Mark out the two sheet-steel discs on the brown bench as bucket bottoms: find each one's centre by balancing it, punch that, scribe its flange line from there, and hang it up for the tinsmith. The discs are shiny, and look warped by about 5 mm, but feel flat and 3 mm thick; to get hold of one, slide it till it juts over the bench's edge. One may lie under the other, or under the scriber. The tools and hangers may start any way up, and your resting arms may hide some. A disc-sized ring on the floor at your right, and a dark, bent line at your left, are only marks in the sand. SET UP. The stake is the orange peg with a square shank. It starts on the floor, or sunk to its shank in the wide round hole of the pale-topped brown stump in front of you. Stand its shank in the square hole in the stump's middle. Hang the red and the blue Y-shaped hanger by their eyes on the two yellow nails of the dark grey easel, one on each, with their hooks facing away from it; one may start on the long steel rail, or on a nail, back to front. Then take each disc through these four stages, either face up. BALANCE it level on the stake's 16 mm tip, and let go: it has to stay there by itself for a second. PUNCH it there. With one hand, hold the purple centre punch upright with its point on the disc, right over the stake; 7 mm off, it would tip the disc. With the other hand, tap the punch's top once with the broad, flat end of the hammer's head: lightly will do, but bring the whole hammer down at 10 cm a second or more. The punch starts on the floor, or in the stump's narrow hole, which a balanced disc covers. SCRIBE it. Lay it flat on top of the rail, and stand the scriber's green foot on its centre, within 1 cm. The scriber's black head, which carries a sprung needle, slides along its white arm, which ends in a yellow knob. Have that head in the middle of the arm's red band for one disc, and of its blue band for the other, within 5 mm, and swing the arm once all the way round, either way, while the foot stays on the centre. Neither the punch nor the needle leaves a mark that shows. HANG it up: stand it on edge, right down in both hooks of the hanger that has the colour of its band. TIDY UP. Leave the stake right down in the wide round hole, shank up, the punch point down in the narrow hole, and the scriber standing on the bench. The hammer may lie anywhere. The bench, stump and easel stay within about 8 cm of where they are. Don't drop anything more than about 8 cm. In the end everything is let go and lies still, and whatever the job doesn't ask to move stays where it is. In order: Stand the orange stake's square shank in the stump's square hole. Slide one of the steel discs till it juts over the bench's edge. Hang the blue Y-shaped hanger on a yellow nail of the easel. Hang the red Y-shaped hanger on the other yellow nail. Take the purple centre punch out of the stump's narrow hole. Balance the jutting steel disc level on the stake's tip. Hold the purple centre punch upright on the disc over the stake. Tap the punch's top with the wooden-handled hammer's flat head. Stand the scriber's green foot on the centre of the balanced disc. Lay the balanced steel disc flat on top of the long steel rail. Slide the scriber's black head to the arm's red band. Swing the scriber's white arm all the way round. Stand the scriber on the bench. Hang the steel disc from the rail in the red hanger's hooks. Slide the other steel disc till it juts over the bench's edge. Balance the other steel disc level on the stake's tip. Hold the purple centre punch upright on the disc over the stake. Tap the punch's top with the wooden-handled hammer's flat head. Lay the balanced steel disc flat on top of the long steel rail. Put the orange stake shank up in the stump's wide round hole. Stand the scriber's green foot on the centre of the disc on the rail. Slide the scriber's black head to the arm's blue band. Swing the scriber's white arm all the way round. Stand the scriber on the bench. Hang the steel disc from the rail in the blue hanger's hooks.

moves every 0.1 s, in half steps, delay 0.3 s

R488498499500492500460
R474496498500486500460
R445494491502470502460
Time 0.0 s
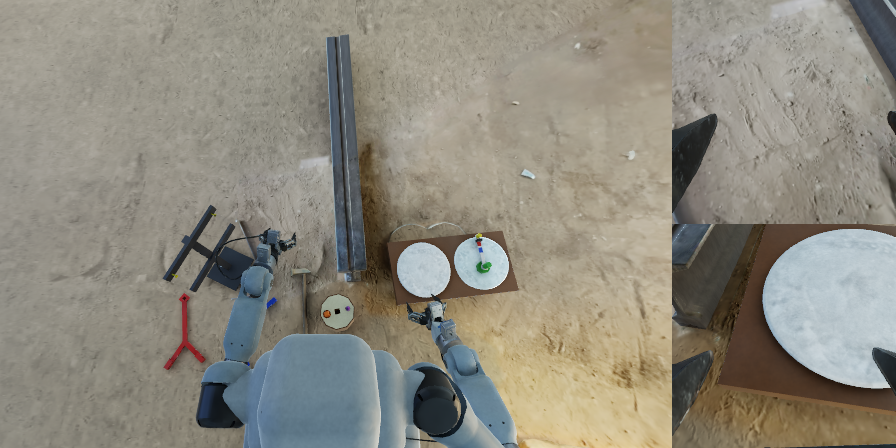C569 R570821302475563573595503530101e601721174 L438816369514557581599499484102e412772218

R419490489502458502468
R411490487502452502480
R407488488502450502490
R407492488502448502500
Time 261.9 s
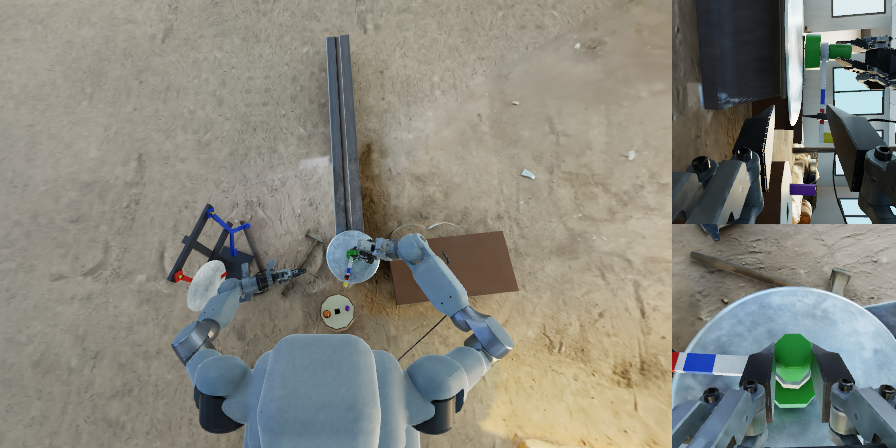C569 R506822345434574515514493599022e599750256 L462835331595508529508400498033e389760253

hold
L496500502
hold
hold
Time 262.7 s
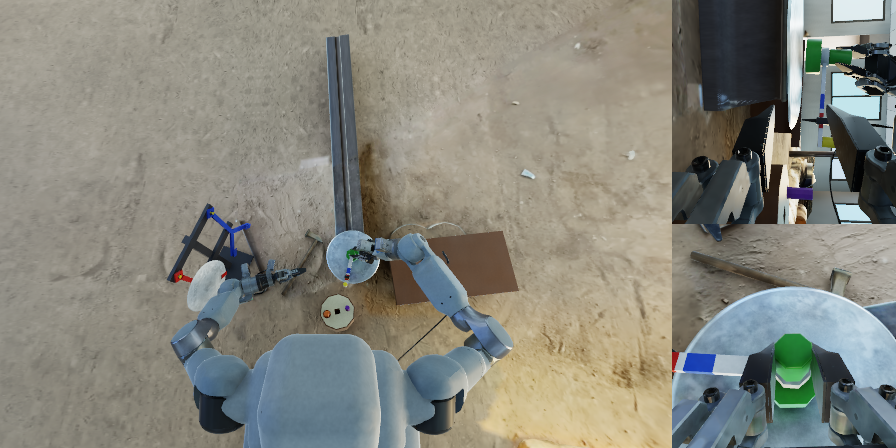C569 R506822345434574514514493599022e599750256 L461836331595507530508400500033e389759253

R502504502500502498490
R502510502498502494490
R504514504498500492490
R502512502
R504514502
R504516500
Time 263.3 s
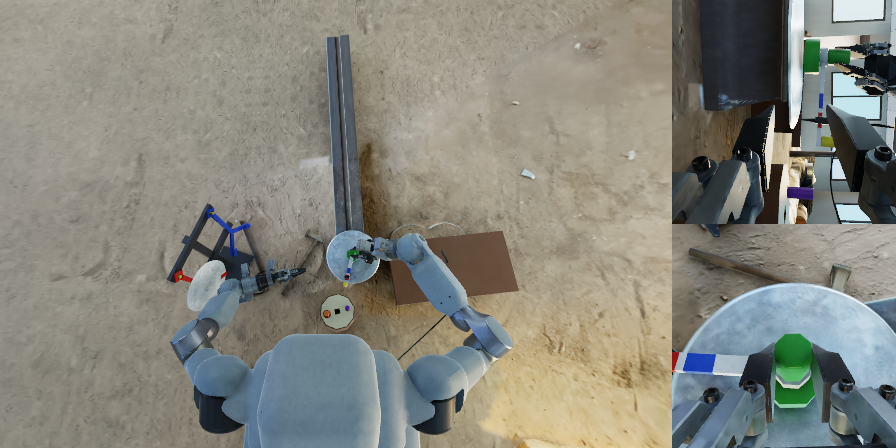C569 R506823345436575514514494599022e599751257 L461836331595508530508400500033e389759254

R504516502
R506516502
R506518500
R504518500
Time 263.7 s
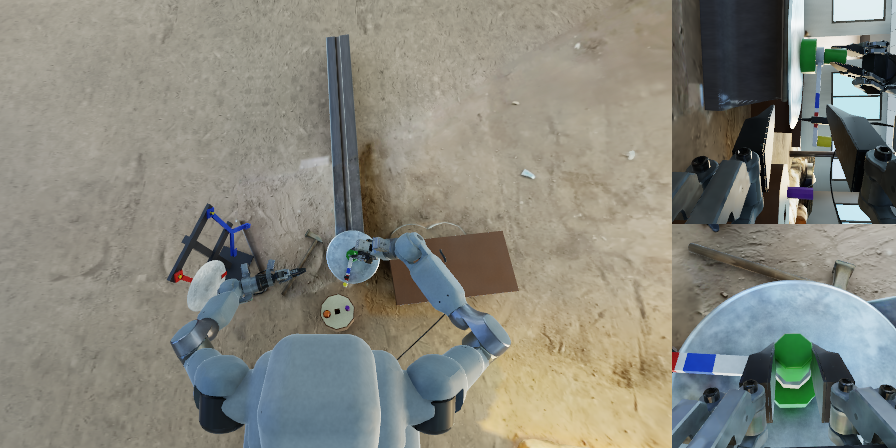C569 R506825346436576514513494599022e598751258 L461836331595508530508400500033e389759254

R504518498
R500500500500500500490
R500500500
hold
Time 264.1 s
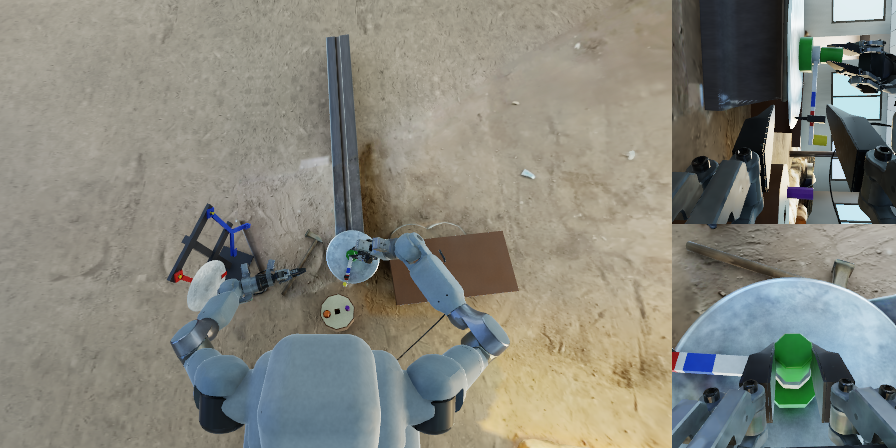C569 R505826346436575514513493599022e598751258 L461836331595508530508400500033e389759254

hold
R502504500500500500524
R502504500500500500524
R502504500500500500521
R504504500500500498507
R504504500
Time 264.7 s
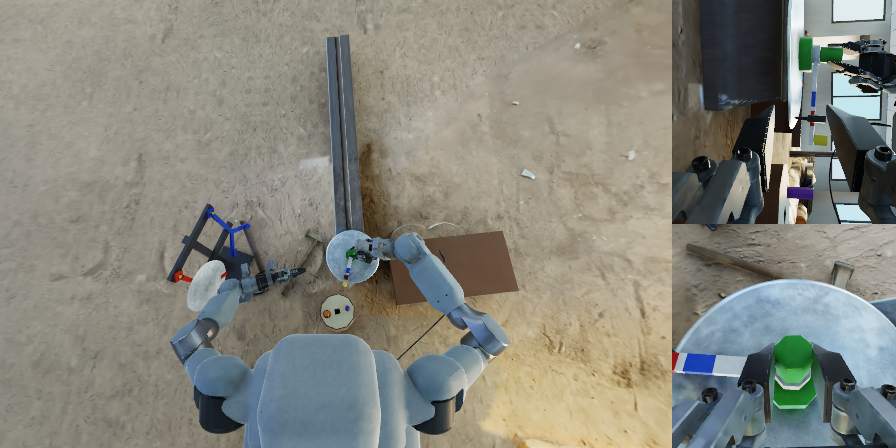C569 R505826346435575514513493599030e597751258 L461836331595508530508400500033e389759254

R502502500
R502502498
hold
hold
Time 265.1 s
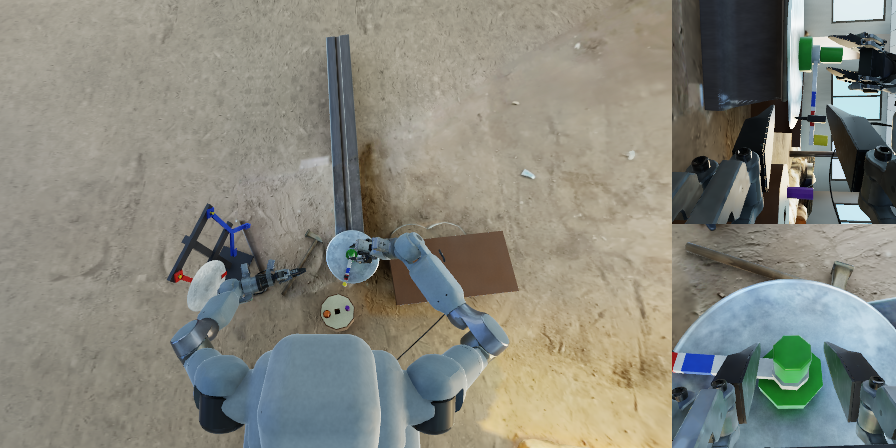C569 R505826346436575514513493599044e598751258 L461836331595508530508400500033e389759254

hold
R504488498
R506476498
R508452496500498500500
R508434496502494500500
R504448494506480494500
R497472486507466488500
R491494481507458484500
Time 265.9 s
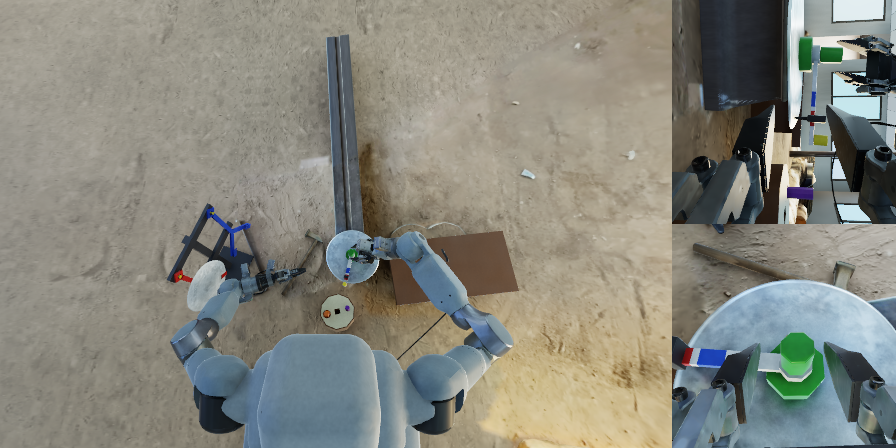C569 R507821345436576513512494599044e600749258 L461836331595508530508400500033e389759254

R491502481507456484500
R491506479507456484500
R493506478507456482500
R491506479507454482500
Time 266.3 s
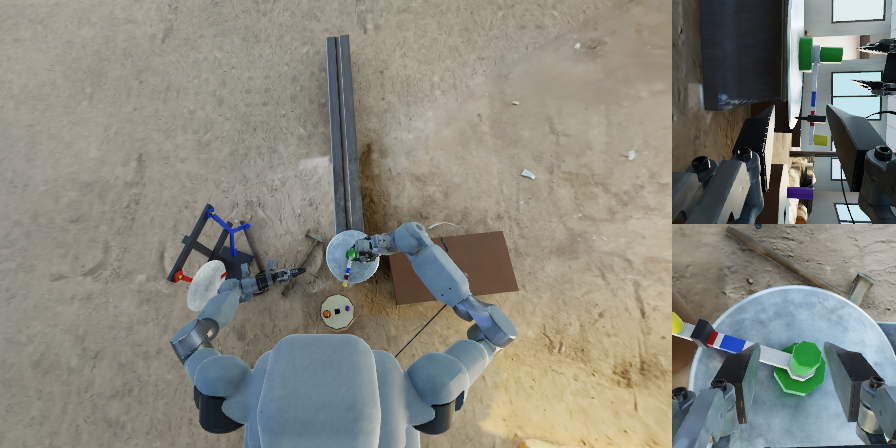C569 R507816341442581501487489599044e600745265 L461836331595508530508400500033e389759254

R489506481507454482500
R491506481505456482500e480466561
R491506479505454484500e482460561
R497506480507454482500
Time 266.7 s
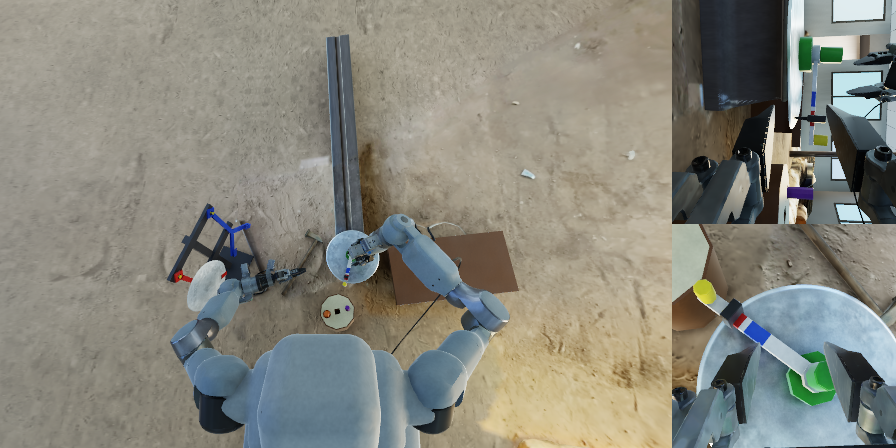C569 R506818336457589487451489586044e596741276 L461836331595508530508400500033e389759254

R495508478507454482500
R491506479507454482500
R491506479507454482500e469458556
R491506479507456484500e470450558
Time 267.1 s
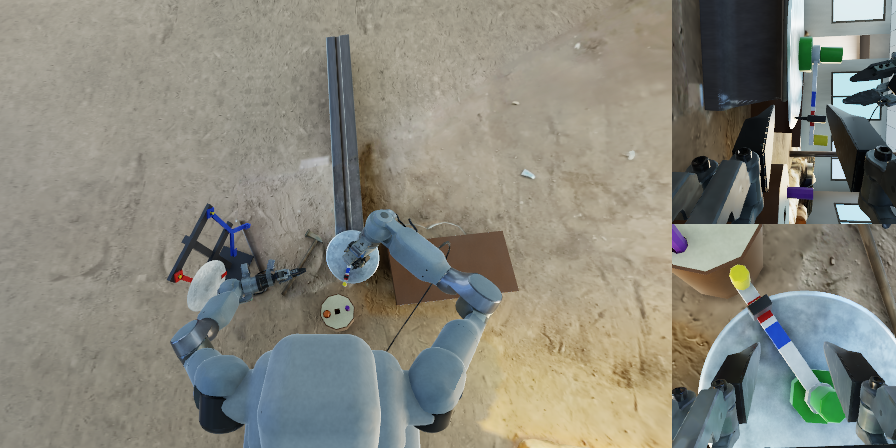C569 R504819332472594480427493568044e591736286 L461836331595508530508400500033e389759254

R497506482509456481500
R495506482507462484500
R491504483503468488500e468466538
R495502488502478492500e480458535
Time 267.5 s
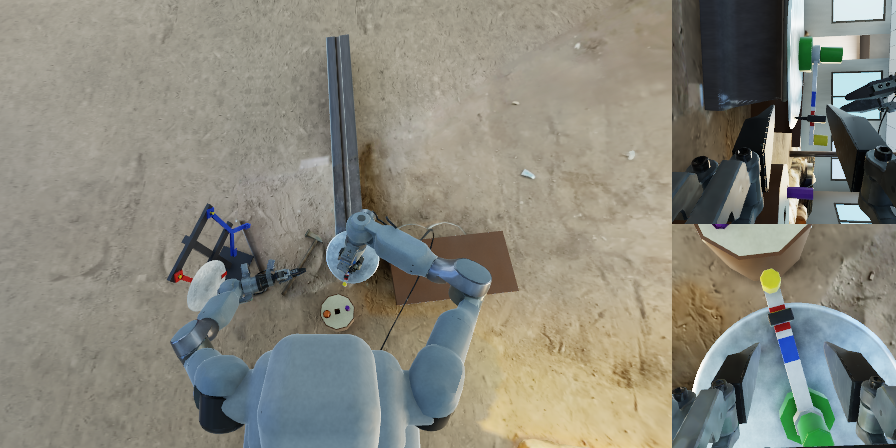C569 R503821327494598480408502539044e584730296 L461836331595508530508400500033e389759254

R500498498504486496500
R500500498502494498500
R496500498e497488508
Re497488508
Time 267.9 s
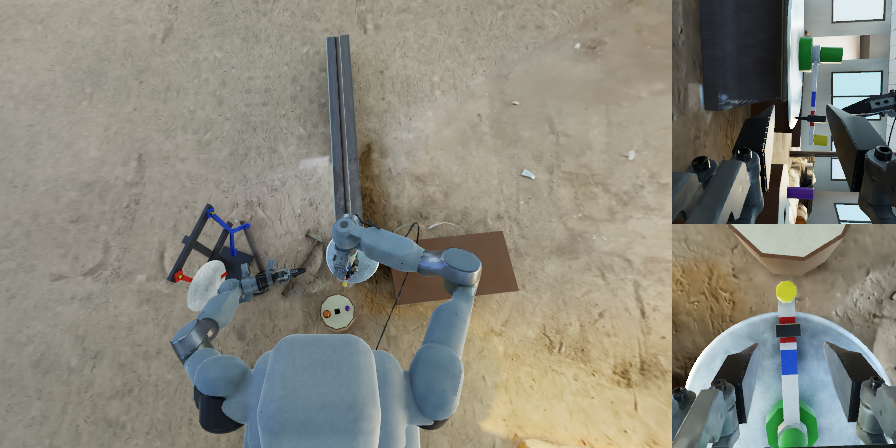C569 R502822325503598481403508523044e579725302 L461836331595508530508400500033e389759254

hold
hold
hold
hold
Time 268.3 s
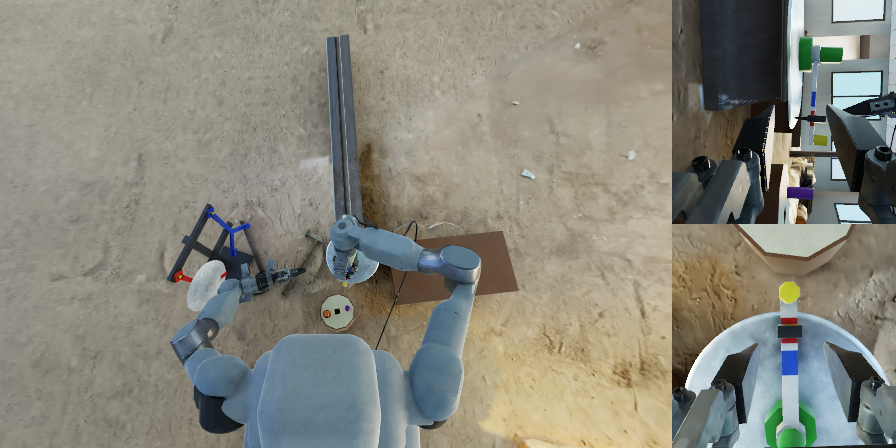C569 R502822324504598481403508522044e579723303 L461836331595508530508400500033e389759254

hold
R500502496500500500488
R500504496500500500488
R500512492498500500491e493474516
R499518488e487468521
R506522494500500496500
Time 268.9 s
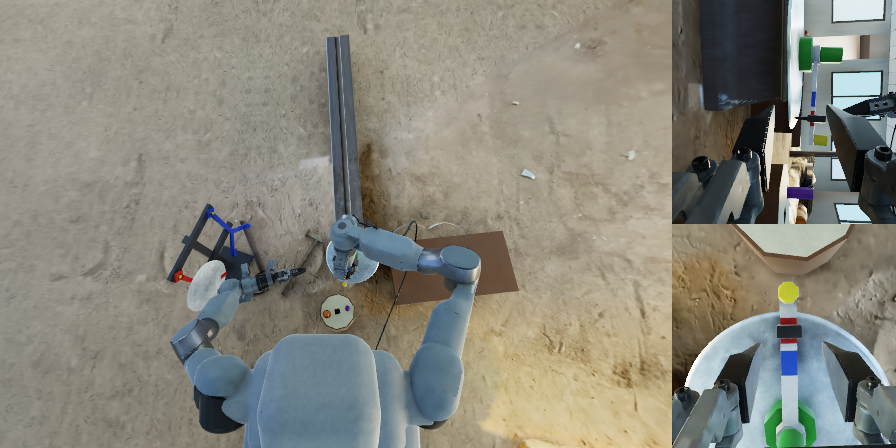C569 R502822324504598481403508522038e578723303 L461836331595508530508400500033e389759254

R506524494
R502522494
R504520494e489482513
R502514496e487472517
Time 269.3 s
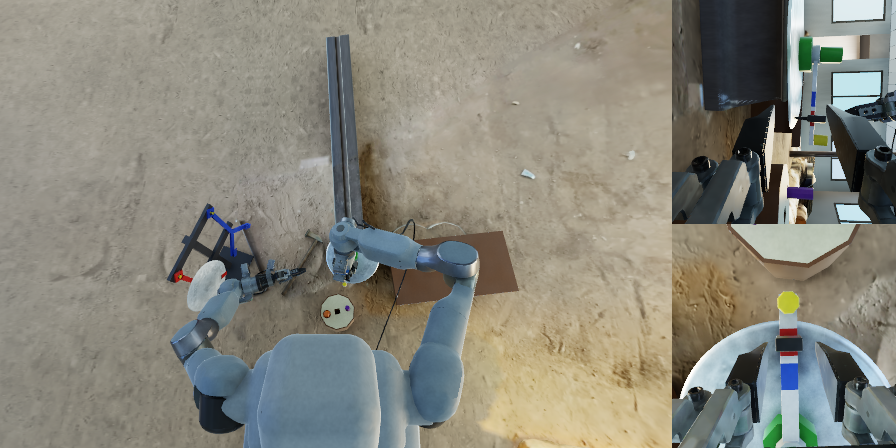C569 R501826322504598480403508523033e577719305 L461836331595508530508400500033e389759254

R506508504
R504504504500500498467
R500500500500500500467
R500500500500500500478
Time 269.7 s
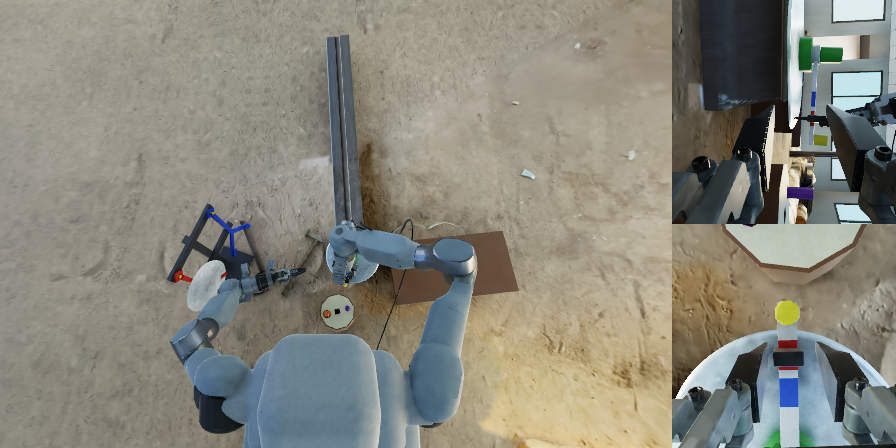C569 R502829321504598480403509523033e575717307 L461836331595508530508400500033e389759254

R500500500500500500481
R500500500500500500481
R500500500500500500481
hold
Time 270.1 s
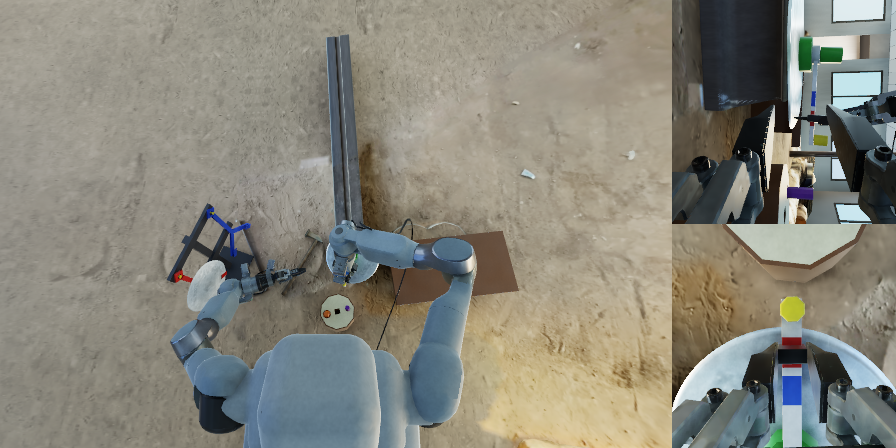C569 R502829321504598480403509523019e575716307 L461836331595508530508400500033e389759254

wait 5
R500500502
R500502504e493482510
R503502510e489476513
R505500518
R507500522
R507500524
R505500524
R505500522
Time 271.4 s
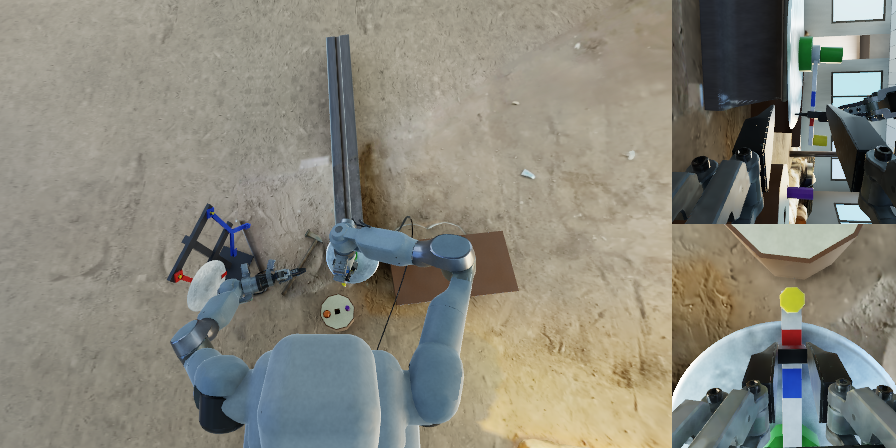C569 R502829324504598480403509523020e574714309 L461836331595508530508400500033e389759254

R505500516e491486509
R503500512e491484509
R504500508
R502500504
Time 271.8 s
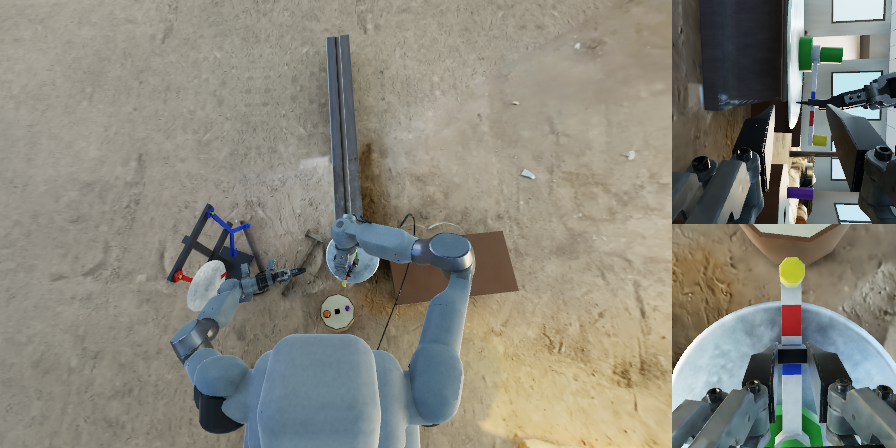C569 R503829327504598480403509523020e573713309 L461836331595508530508400500033e389759254

hold
hold
R502500502500500500515
R502500502500500500515
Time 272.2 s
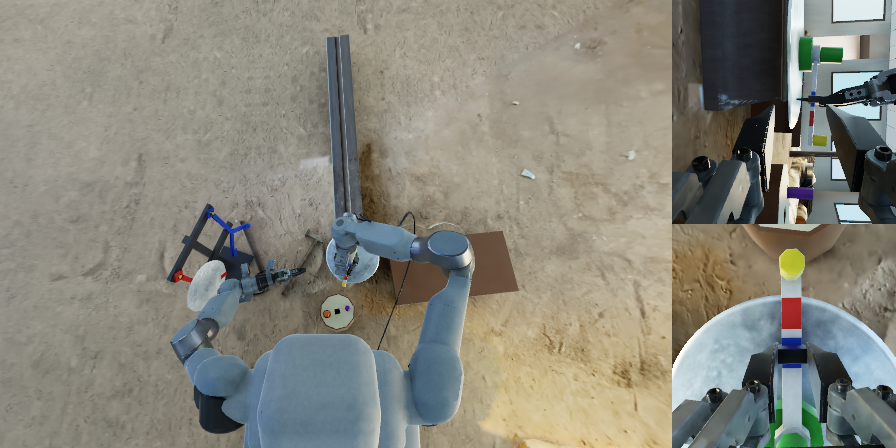C569 R503829328504598480403509523020e572711310 L461836331595508530508400500033e389759254

R500502502500500500513
R500500500500500500505
hold
hold
hold
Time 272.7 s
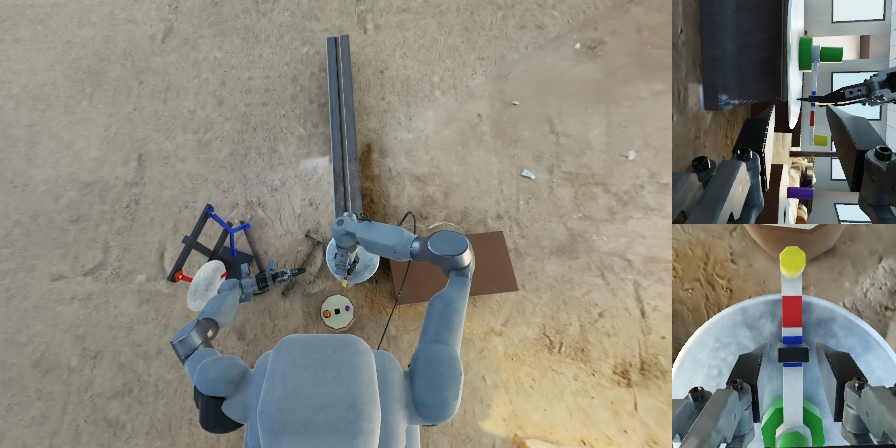C569 R503829328504598480403509523032e572711310 L461836331595508530508400500033e389759254

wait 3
R500490500
R500480500
R498464500502500500500
R496454500504500500500
R488470495510498497500
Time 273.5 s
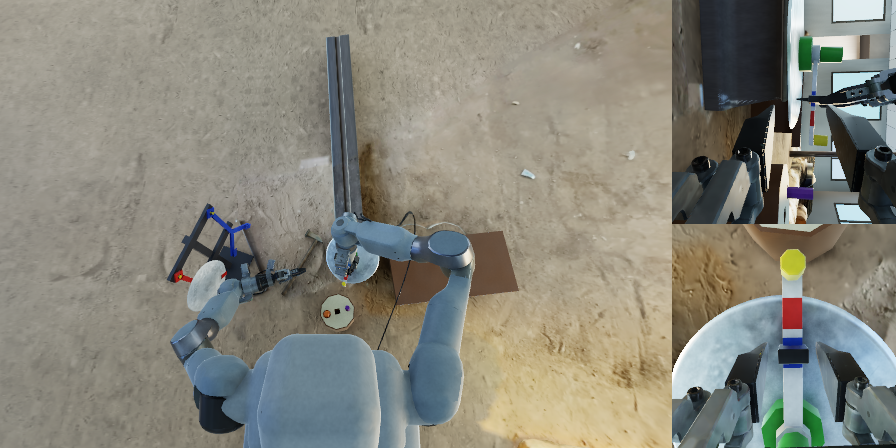C569 R504828328504598480403509523033e573710310 L461836331595508530508400500033e389759254

R483492491516498497500e493478508
R481506483518496497466e487484509
R485506485518496495466
R483508483516498495477
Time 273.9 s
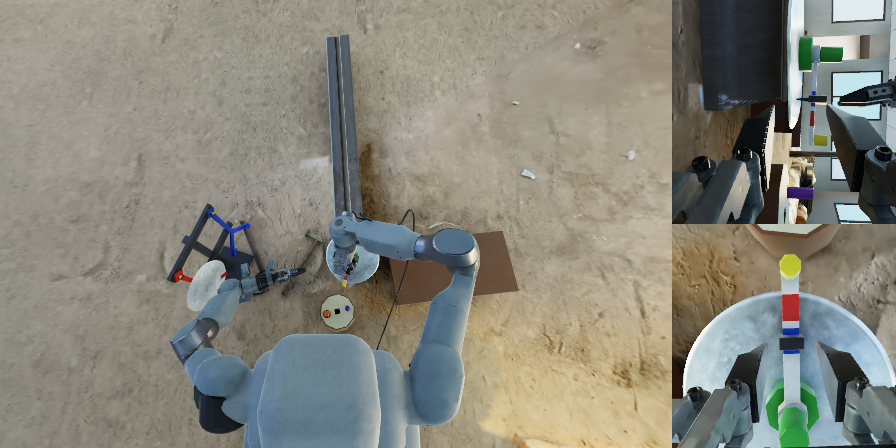C569 R502822328505599487403508524033e573707311 L461836331595508530508400500033e389759254

R481508483516498495500
R485516485514496497500
R487522485510496497500
R493534488506498498500
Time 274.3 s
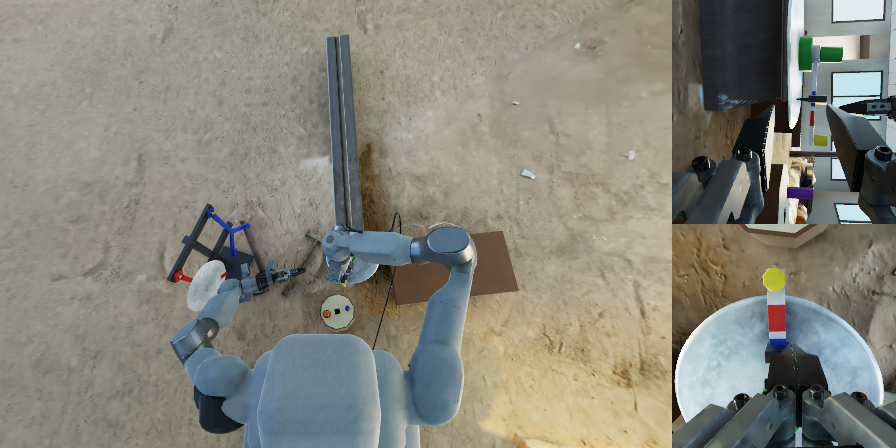C569 R499824326509600500403509525000e570706312 L461836331595508530508400500033e389759254

R494540492
R500540496
R502536500
R502526500e502528492
